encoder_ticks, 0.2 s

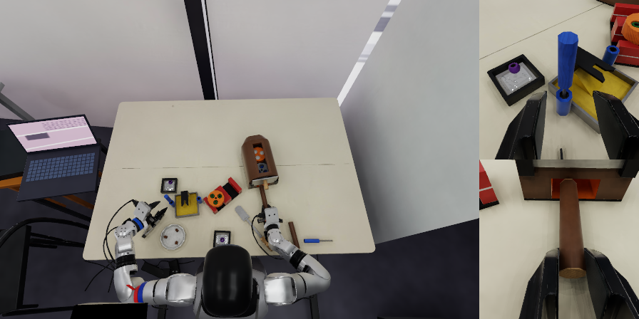R joints -15 -55 46 -19 55 3 -36, 303 -137 25, 90 16 -40, 18 -98 1, 20. L joints 1 67 12 14 -47 9 -57, 287 287 102, 71 -56 -43, -61 -79 1, 37. Camera 29 -30 1069, 43 1 -90, 0 -100 0
1877,1428,2568,1830,2676,2083,1639,20,2062,2808,2188,2203,1516,2155,1397,37

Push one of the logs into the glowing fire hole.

1854,1443,2566,1853,2695,2098,1646,6,2062,2808,2188,2203,1516,2155,1397,36
